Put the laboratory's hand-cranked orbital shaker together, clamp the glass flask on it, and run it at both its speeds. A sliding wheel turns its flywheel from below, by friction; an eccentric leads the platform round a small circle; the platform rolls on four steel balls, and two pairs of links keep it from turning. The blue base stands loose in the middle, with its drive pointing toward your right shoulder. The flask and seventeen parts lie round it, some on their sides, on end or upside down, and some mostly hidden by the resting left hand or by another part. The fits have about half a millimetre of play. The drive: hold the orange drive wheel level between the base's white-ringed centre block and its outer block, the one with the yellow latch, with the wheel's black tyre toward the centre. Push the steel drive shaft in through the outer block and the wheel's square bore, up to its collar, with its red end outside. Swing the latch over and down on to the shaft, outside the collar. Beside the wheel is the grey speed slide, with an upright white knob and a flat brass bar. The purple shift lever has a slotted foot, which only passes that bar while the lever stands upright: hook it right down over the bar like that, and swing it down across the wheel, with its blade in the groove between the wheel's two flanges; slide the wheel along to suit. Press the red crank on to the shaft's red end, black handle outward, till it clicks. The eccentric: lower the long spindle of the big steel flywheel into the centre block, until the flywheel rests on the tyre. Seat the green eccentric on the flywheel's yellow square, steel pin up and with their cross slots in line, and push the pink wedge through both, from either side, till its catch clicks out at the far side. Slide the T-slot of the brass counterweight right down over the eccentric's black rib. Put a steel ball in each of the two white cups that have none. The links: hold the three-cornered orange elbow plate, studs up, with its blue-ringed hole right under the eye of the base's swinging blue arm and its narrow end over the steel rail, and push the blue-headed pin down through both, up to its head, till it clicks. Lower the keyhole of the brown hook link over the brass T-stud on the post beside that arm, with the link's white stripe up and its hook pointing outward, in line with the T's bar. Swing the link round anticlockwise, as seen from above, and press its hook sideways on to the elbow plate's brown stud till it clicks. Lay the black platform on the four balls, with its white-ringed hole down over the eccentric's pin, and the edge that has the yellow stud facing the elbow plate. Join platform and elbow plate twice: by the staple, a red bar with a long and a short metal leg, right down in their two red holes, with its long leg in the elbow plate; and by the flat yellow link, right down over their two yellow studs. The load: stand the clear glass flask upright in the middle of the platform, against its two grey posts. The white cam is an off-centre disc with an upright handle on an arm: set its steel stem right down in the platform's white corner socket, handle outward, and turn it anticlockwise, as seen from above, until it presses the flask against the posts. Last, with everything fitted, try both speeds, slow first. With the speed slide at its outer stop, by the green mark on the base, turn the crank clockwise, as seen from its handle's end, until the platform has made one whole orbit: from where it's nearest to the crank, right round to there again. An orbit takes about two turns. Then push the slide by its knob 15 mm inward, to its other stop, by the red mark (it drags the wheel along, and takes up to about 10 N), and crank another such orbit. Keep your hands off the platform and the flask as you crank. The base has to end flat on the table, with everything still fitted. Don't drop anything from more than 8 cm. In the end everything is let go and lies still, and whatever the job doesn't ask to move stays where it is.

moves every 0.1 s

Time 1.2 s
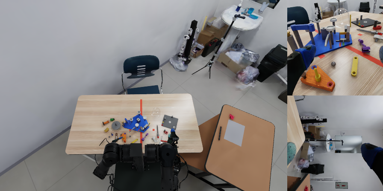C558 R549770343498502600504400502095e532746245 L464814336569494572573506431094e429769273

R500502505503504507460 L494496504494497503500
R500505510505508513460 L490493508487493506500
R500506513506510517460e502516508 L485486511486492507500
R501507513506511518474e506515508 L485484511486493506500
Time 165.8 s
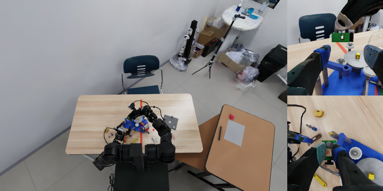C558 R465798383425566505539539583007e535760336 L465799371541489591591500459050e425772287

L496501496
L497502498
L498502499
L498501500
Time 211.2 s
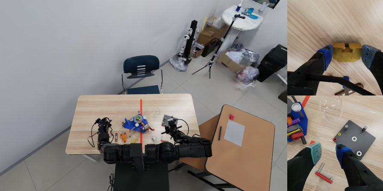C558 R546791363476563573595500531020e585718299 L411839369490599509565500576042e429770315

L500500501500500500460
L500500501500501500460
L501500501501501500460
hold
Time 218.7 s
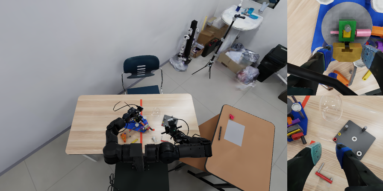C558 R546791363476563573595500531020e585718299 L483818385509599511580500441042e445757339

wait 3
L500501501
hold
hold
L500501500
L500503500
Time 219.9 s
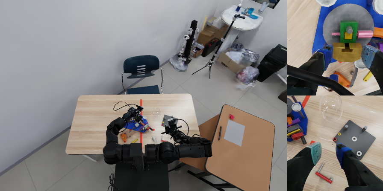C558 R546791363476563573595500531020e585718299 L483819386509599511580500440042e445756339

hold
hold
L501500498
L501499497500499500490
L501501498
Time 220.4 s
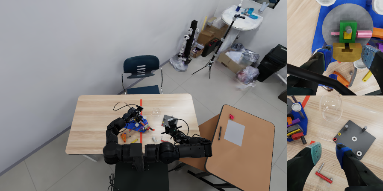C558 R546791363476563573595500531020e585718299 L483819386509599512581500441042e445757339

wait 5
L501501499
hold
hold
hold
L500502500
L500504500
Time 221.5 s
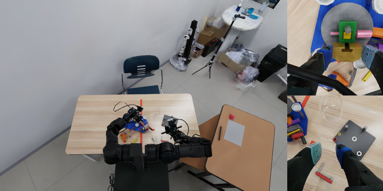C558 R546791363476563573595500531020e585718299 L483819386508599512581500441042e445757339

L500507500
L501508500
L501506499
L501505500
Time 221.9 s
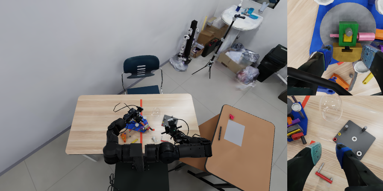C558 R546791363476563573595500531020e585718299 L483822386508599512581500442042e446758339

L501506500
L500505500
L500503500
L500500500
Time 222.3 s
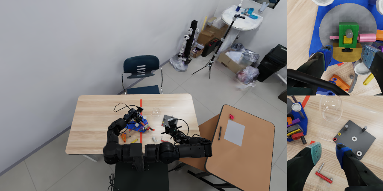C558 R546791363476563573595500531020e585718299 L484823386508599511581500441042e447758339

hold
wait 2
L499501500500500500514
L499501500500499500507
L500501500500499500505
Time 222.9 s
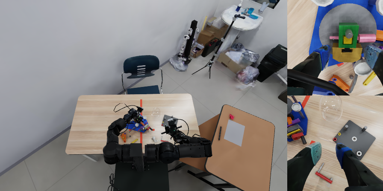C558 R546791363476563573595500531020e585718299 L484823386508599512581500441049e447758339

hold
hold
hold
L498483502
L496466504501499500500
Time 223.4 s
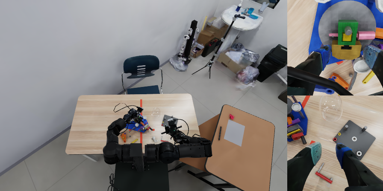C558 R546791363476563573595500531020e585718299 L483820385507599511581500442048e445757338

L492460493502497499500
L488461482503494498500
L484475470502493499500
L481486467502493499500
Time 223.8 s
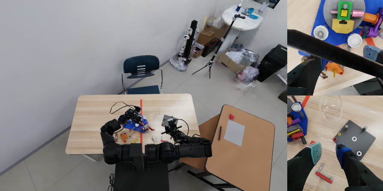C558 R546791363476563573595500531020e585718299 L480807377509598516586500449048e434756336

L483493470501495500500
L482499471501494500493
L482504469501493500493
L482507469501494500500e476500479
